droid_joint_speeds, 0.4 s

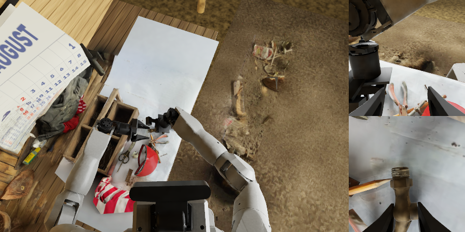R joints -37 -17 56 69 12 -29 62, 596 76 20, -1 49 -87, 100 2 0, 28. L joints 13 36 -22 -93 15 8 76, 515 114 174, -5 -92 -39, -100 6 0, 52. Camera 72 -8 1340, 42 -1 -91, -3 -100 0

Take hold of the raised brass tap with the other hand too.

[0.11, -0.20, -0.21, 0.36, -0.15, -0.07, 0.03, 1.00, 0.00, 0.00, 0.00, 0.00, 0.00, 0.00, 0.00, 0.42]
